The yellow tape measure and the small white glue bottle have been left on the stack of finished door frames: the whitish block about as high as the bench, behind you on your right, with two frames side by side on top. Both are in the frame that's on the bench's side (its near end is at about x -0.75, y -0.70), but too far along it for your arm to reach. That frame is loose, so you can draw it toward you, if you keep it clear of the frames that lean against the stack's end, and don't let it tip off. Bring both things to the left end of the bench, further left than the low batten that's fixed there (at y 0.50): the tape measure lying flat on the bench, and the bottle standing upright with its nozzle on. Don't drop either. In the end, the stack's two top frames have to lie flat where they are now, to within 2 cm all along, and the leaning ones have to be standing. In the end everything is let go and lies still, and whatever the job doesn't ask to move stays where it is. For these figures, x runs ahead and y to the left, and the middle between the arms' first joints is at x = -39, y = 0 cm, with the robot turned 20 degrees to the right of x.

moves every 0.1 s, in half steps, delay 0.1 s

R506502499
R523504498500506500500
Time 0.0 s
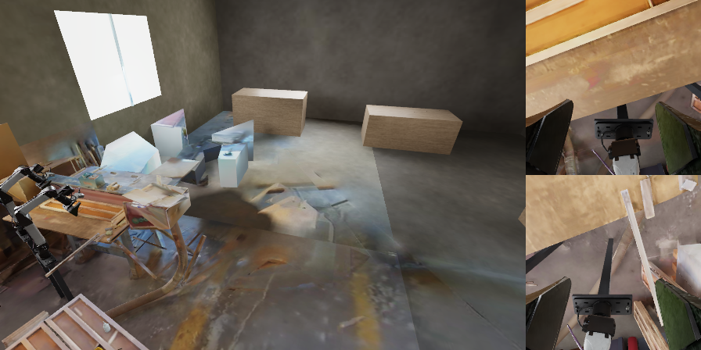C530 R125818660527589538579503438087 L017817741531590530579494439087

R551510496502514499500
R586518491504524498500
R619524482506532495500
R644528468507538492500
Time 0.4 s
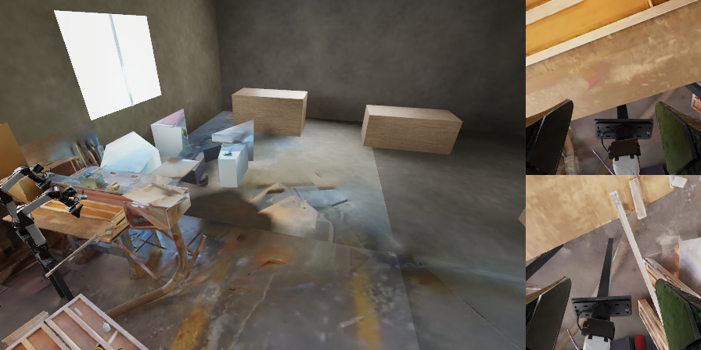C530 R135821657530589534571503429087 L017817741531590530579494439087

R666534449508542489500
R682540426509546487500
R694544396510550484500
R697546364509552481500
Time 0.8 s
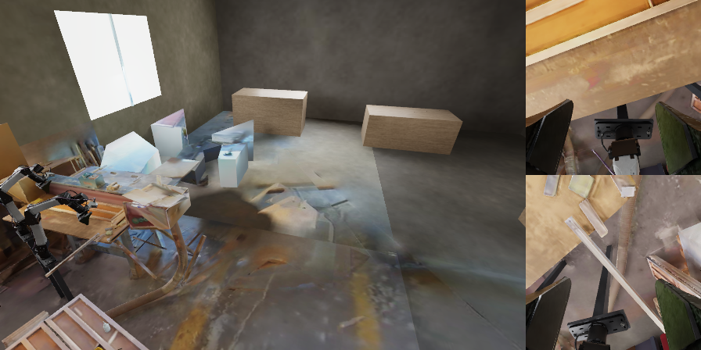C530 R161831644538589524548503412087 L017817741531590530579494439087

R692552329507554477500
R679560297506556475500
R656566268504556476500
R632572244502556475500
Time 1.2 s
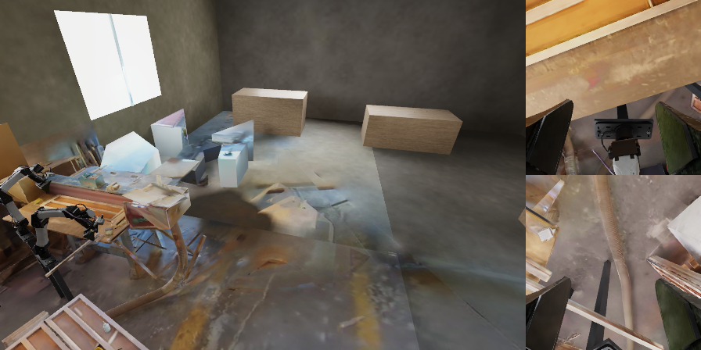C530 R187845610548587509514503401087 L017817741531590530579494439087

R602574227499554474500
R566576222497552475500
R537574224495550476500
R511570235493546477500
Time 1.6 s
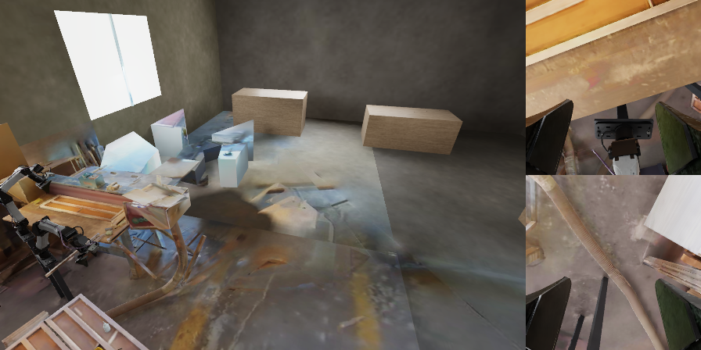C530 R195862564553585491478503402087 L017817741531590530579494439087

R489566254490542478500
R472560279490538478500
R464550309489532481500
R467540343490524483500
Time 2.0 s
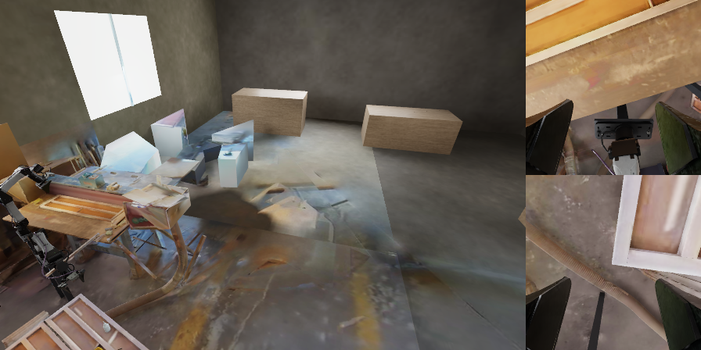C530 R186876526552582475453502412087 L017817741531590530579494439087

R475530381491516486500
R494514421492508488500
R512498455492502488500
R524490480493496490500
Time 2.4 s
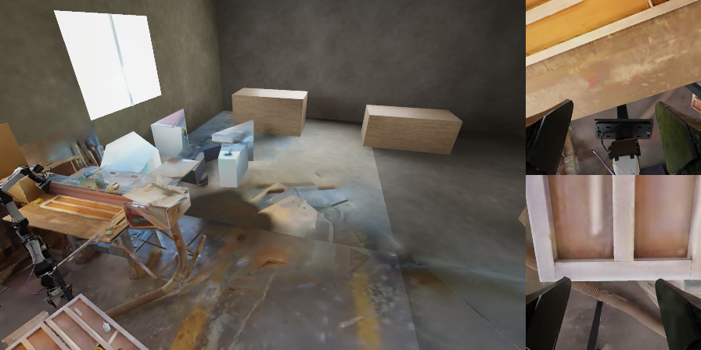C530 R178881511551580468444502417087 L017817741531590530579494439087

R525488488494496492500
R523490492495496494500
R523492492495496494500
R523492492495496494500
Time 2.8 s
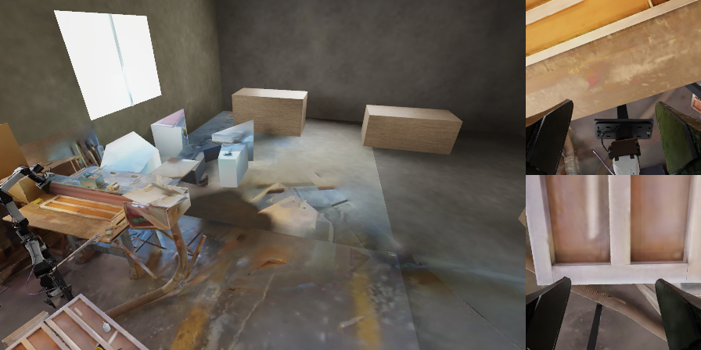C530 R179881511552579467444502417087 L017817741531590530579494439087

R519494493497496495500
R514500498
R508504503
R502506504
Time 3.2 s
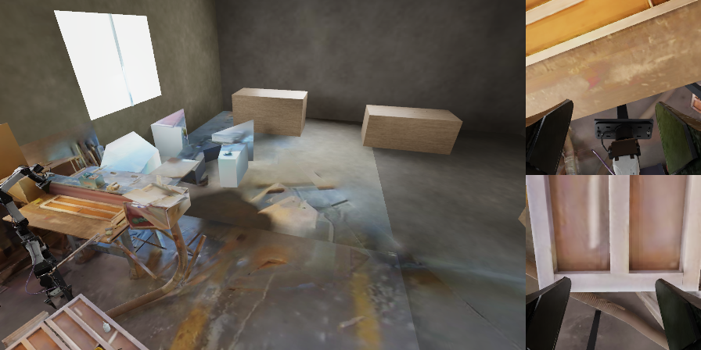C530 R182880509554577466445502416087 L017817741531590530579494439087

R502502504
R498502501
hold
hold
R506520489500500500465
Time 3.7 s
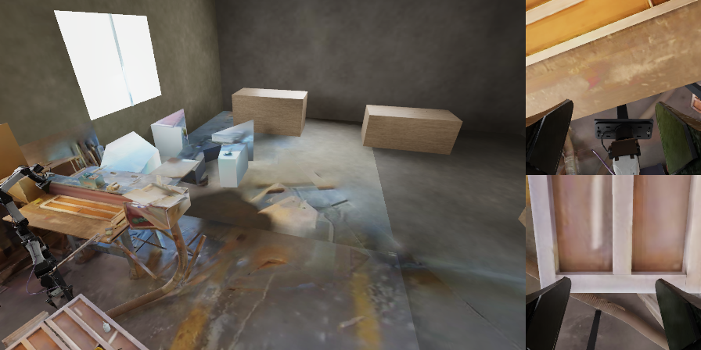C530 R182880510555577467446502416087 L017817741531590530579494439087

R510534480500498500465
R514542474500498500480
R510534478
R504524480
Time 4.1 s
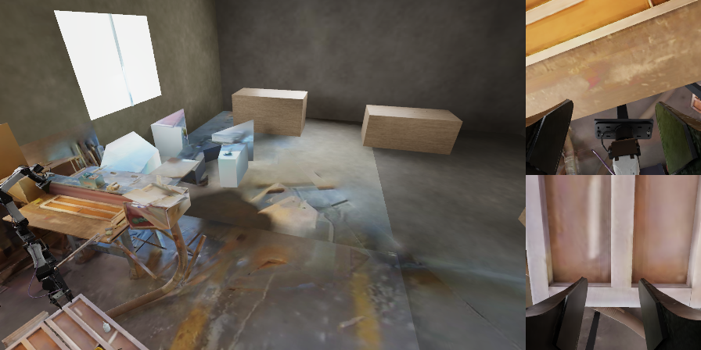C530 R184887508554578468447503415053 L017817741531590530579494439087

R500514482
R501510484
R500512485
R499508487
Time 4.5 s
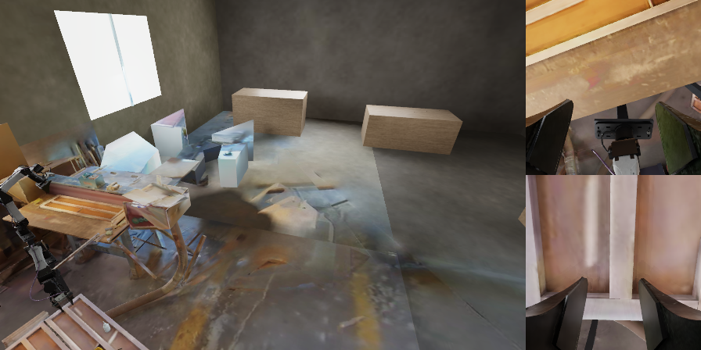C530 R185890507555578469447503415053 L017817741531590530579494439087

R499510487
R497512488
R495516489
R494514492
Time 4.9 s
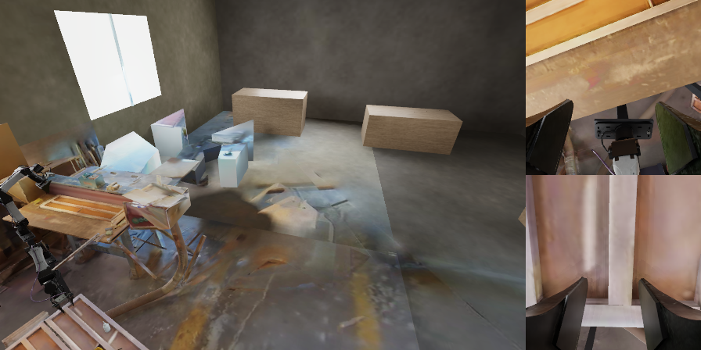C530 R186891506555577468448502415053 L017817741531590530579494439087

R493512494
R491510495
R489512496
R490512498
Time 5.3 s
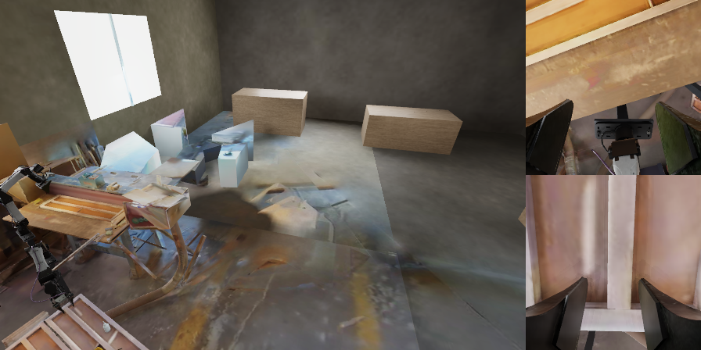C530 R187891506556576467448502415053 L017817741531590530579494439087

R490512498
R491512500
R491512500
R491512500
R491510500
R493504499
R495502498
